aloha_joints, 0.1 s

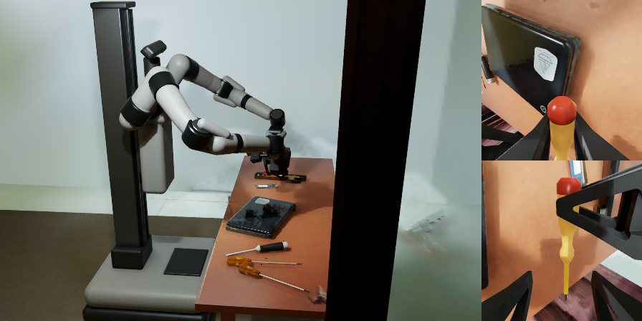R joints -50 35 -57 -88 -41 -41 -35, 463 18 137, 9 63 -77, 11 77 63, 53. L joints -49 42 -57 -84 -62 -62 -12, 414 62 105, -8 -63 -77, 10 77 -64, 19. Camera 477 -1756 823, -9 94 -34, 100 10 0
[-0.857, 0.731, -0.991, -1.460, -1.083, -1.080, -0.202, 0.21, -0.869, 0.617, -0.986, -1.541, -0.717, -0.723, -0.608, 0.58]

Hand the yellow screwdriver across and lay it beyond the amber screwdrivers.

[-0.857, 0.731, -0.990, -1.460, -1.083, -1.080, -0.201, 0.13, -0.875, 0.618, -0.991, -1.544, -0.705, -0.719, -0.607, 0.58]
